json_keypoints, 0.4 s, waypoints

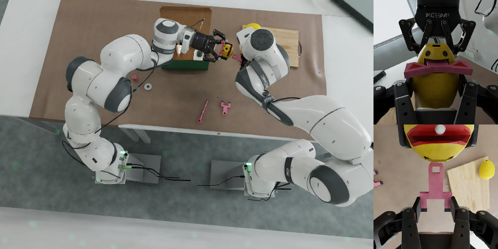R 432 -236 251, 35 -8 -93, 89 -29 36, 49. L 452 -151 275, -31 -95 0, -89 29 -34, 59. Camera -141 -8 1182, 26 1 -97, 8 -100 1
{"right": {"points": [389.9, -225.8, 362.6, 401.1, -225.7, 238.2, 462.8, -245.6, 263.1]}, "left": {"points": [488.6, -37.2, 275.2, 416.2, -139.9, 261.8, 486.9, -162.9, 288.7]}}

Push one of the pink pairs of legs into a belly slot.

{"right": {"points": [396.8, -214.9, 364.9, 424.8, -222.4, 247.5, 450.8, -230.7, 257.9]}, "left": {"points": [488.4, -37.2, 275.2, 433.9, -145.7, 268.6, 469.2, -157.1, 282.0]}}
